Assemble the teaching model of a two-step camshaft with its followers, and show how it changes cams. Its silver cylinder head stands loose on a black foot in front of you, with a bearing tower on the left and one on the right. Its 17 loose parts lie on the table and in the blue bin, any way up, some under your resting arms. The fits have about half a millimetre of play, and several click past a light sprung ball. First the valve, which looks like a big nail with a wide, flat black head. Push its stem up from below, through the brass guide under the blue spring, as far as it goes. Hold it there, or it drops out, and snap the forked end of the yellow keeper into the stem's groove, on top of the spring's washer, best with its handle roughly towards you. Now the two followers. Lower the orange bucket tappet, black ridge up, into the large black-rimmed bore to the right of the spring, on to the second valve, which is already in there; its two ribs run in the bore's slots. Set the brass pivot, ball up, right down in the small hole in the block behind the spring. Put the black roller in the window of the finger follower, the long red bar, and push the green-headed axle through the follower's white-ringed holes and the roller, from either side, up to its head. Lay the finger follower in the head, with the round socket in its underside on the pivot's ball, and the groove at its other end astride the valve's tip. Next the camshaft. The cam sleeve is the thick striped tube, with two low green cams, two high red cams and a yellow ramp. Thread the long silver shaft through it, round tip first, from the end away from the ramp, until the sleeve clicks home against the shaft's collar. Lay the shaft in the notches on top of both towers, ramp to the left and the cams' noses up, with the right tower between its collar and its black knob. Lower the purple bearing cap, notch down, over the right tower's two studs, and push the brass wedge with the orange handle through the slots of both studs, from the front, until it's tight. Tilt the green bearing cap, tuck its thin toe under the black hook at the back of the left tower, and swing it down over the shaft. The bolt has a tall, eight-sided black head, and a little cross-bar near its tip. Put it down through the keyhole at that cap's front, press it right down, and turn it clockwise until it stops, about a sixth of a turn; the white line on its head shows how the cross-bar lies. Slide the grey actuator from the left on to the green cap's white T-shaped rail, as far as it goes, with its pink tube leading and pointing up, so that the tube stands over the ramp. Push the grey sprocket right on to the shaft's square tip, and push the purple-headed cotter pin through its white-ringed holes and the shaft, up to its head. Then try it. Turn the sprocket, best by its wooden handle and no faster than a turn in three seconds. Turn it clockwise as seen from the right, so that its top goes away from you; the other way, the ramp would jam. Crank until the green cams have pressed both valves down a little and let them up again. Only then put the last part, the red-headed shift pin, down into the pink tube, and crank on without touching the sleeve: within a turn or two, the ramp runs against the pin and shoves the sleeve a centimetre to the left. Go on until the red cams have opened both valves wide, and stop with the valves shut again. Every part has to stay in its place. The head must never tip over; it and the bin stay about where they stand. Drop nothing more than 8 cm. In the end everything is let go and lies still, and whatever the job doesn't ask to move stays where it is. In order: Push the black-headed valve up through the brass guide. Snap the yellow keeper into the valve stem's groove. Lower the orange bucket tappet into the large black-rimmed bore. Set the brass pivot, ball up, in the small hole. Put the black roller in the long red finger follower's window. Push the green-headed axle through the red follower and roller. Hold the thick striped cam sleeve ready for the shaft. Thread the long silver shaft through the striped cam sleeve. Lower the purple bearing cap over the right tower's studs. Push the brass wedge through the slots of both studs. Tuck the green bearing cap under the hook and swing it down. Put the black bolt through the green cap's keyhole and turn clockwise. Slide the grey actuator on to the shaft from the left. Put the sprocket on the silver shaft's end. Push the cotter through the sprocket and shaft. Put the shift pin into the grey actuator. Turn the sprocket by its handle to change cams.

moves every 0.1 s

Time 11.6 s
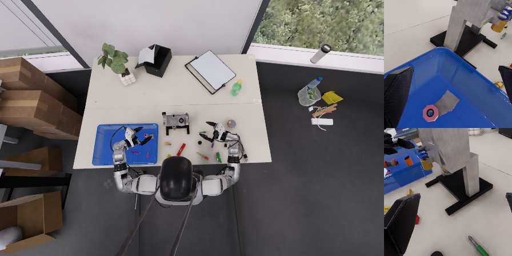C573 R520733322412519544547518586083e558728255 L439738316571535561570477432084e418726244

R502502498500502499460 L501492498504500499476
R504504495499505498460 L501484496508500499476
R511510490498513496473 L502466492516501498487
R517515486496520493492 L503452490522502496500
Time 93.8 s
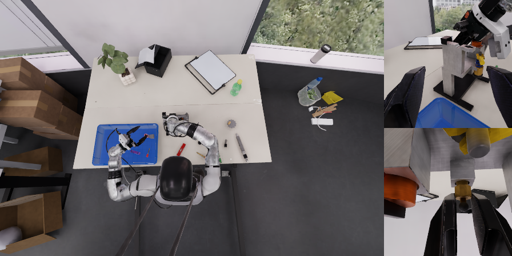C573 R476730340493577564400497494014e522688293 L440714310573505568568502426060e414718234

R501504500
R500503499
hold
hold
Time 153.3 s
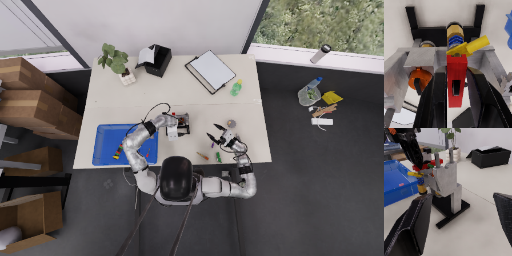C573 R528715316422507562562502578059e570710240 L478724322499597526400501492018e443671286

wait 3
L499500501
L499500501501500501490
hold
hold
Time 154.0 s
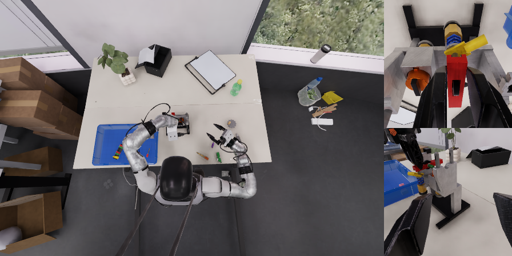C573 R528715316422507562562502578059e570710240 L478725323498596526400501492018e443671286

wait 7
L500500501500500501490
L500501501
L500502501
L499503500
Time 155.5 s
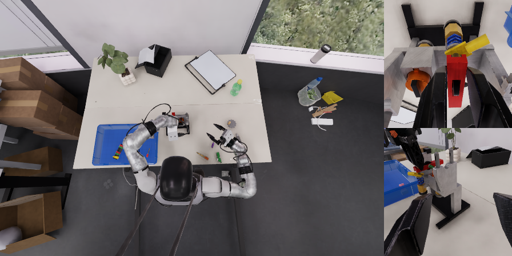C573 R528715316422507562562502578059e570710240 L478725323498596527400500492018e443671286

L499504500
L500503499
L500503499
L500503499
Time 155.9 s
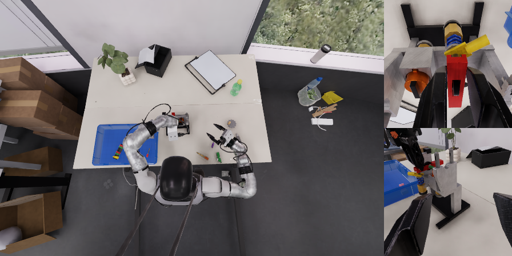C573 R528715316422507562562502578059e570710240 L478725323498596527400500492018e443671286

L500502499
hold
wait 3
L500500501
L500500501500500500519
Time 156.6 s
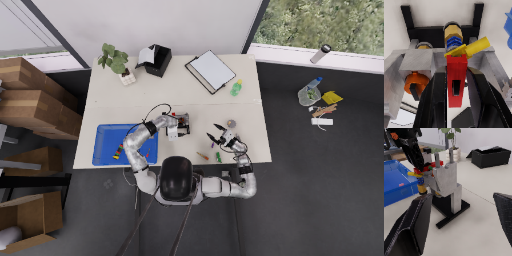C573 R528715316422507562562502578059e570710240 L478726323497596527400500492020e443671287

L500499501500500500519
L500499500500500500514
hold
hold
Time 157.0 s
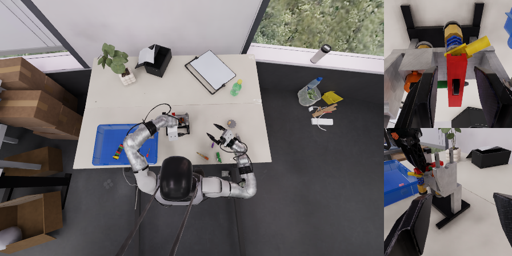C573 R528715316422507562562502578059e570710240 L478726323497596527400500492035e444671286

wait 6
L500496499
L500492498
L500485495
L501481492
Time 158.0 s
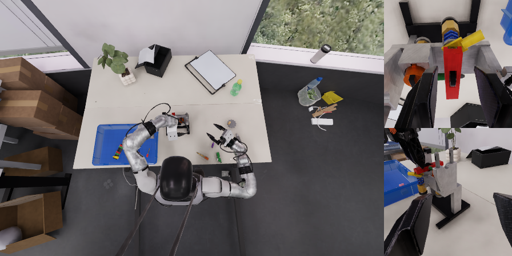C573 R528715316422507562562502578059e570710240 L477722323496596528400499492035e443670285

L503477491499500499518
L503477490498500499518
L490474487498490495510
L477472484498479490500
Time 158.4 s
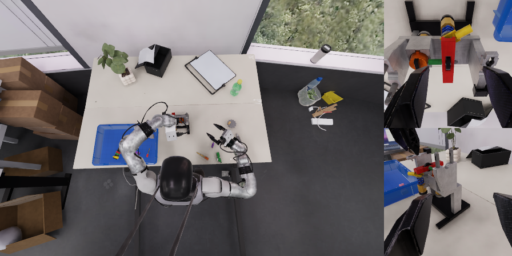C573 R528715316422507562562502578059e570710240 L475713320498596529401502485052e440666281

L462477478497466485500
L452485474495458482500
L446494472494453481500
L445499473494451481500
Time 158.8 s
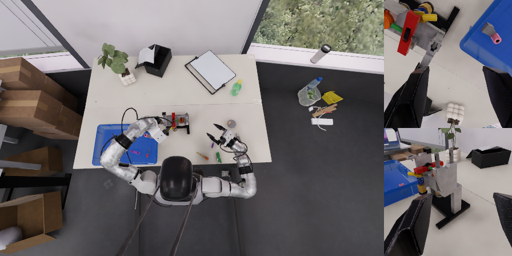C573 R528715316422507562562502578059e570710240 L457705313506596528425523438052e423667266

L447507473493452481500
L445513474493451480500
L445521474493451481500
L443526476494451482500
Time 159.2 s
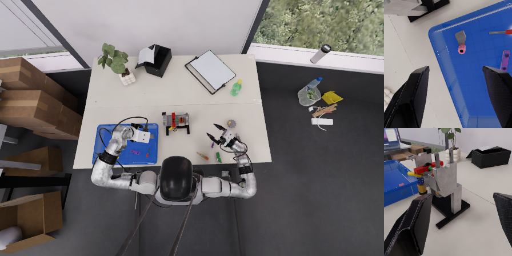C573 R528715316422507562562502578059e570710240 L440707305515595528475531409052e412678252

L443533477495452484500
L444538478495454484500
L457534483495465489500
L468526488496474492500e505491477
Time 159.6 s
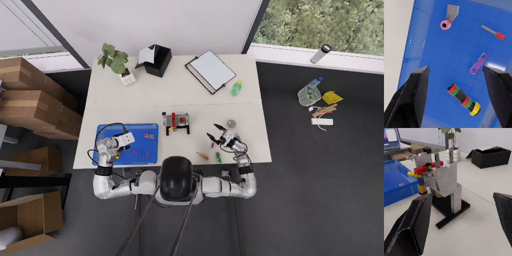C573 R528715316422507562562502578059e570710240 L419721297518593532538523410052e411691238

L479516493498483496500
L488506498503488495500
L490501505505490495500
L495501504503494496500
